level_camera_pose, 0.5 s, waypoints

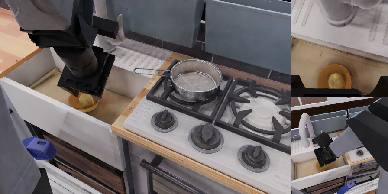R -150 407 417, -4 86 51, 96 18 -23, 47. Camera 351, -2 70 71, 100 3 0
R463602354496586551596518477047

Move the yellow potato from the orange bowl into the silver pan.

R462607355492586550597519483047
